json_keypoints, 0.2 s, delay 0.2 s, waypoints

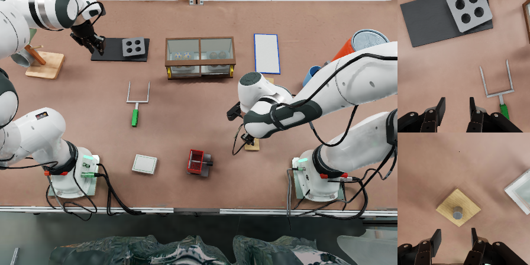R 100 -263 78, -24 -24 -94, 71 -71 0, 50. L 427 415 241, 0 0 -100, -25 -97 0, 41. Camera -234 -27 1034, 36 1 -93, 1 -100 -1
{"right": {"points": [129.4, -233.4, 190.3, 75.3, -237.7, 77.7, 124.9, -287.5, 77.7]}, "left": {"points": [426.7, 414.9, 361.4, 419.1, 386.1, 241.3, 434.3, 444.8, 241.5]}}

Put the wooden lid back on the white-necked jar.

{"right": {"points": [130.9, -231.6, 172.6, 76.7, -235.8, 60.0, 125.9, -285.7, 60.0]}, "left": {"points": [426.4, 415.3, 361.5, 419.1, 386.6, 241.4, 434.0, 444.6, 241.6]}}
